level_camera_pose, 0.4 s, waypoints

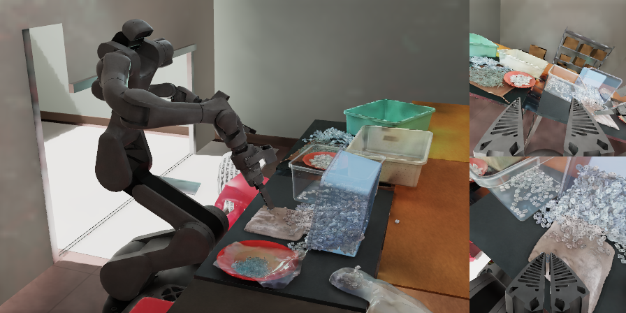R 123 788 1669, 42 90 10, 24 0 -97, 10. L 65 648 2080, 87 35 -35, -23 -33 -91, 119. Camera 827, 0 34 94, 100 0 0
R531697667542590510524500403010 L516662770587535465477467409119

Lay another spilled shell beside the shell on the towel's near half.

R531697667543590510523500403028
